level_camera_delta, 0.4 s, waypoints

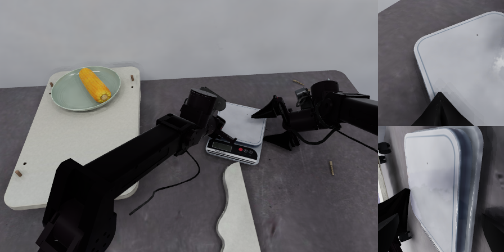R 204 554 486, -81 52 26, 49 85 -18, 88. L 81 556 511, 43 59 68, 78 14 -61, 0. Camera 605, 0 75 66, 100 0 0

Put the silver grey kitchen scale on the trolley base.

R467500511500500500500 L499510497498500502500
